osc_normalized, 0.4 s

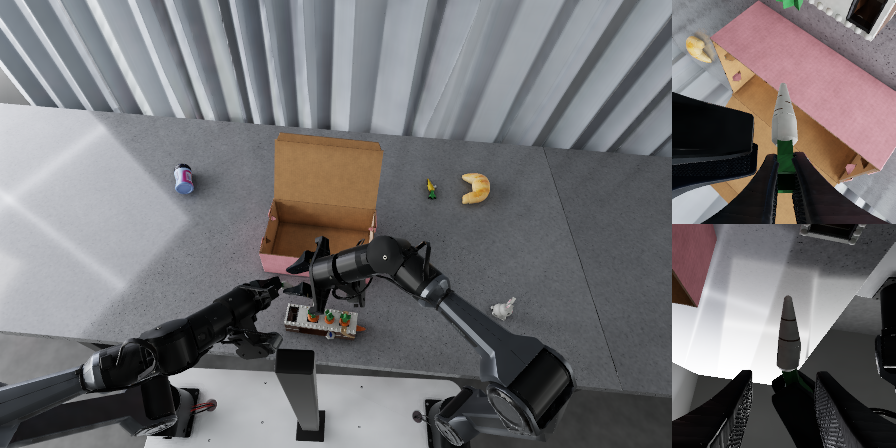R 205 44 179, 8 76 -65, -99 2 -11, 36. L 197 82 175, 69 -51 -51, 6 74 -67, 9. Camera -100 -31 834, 56 -1 -83, 3 -100 3

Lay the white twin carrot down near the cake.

[0.004, 0.046, -0.041, 0.000, 0.000, 0.000, 0.28, -0.002, 0.000, -0.008, 0.016, 0.007, -0.001, 1.00]
